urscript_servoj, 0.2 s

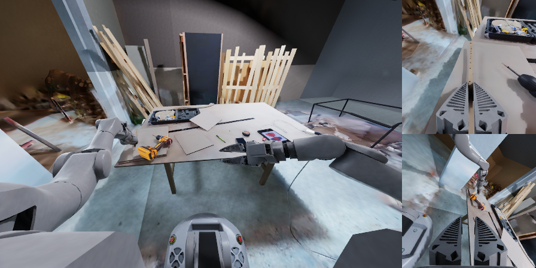R joints -100 -66 20 -135 14 2 45, 275 -73 234, 40 79 -47, 77 0 64, 39. L joints 25 26 -6 -49 -16 56 3, 604 563 62, 61 26 -75, 39 -92 0, 12. Base. Camera -114 28 612, 84 0 -55, 0 -100 -1
servoj([-1.7530, -1.1459, 0.3411, -2.3478, 0.2402, 0.0304, 0.7783]) # right
rq_move(173) # right
servoj([0.4424, 0.4541, -0.1061, -0.8597, -0.2825, 0.9819, 0.0509]) # left
rq_move(229) # left
set_base([0.000, 0.000, 0.0000])

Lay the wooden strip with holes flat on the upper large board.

rq_move(170) # right
servoj([0.4388, 0.4521, -0.1001, -0.8241, -0.2776, 0.9495, 0.0437]) # left
rq_move(255) # left
set_base([0.000, 0.000, -0.0007])
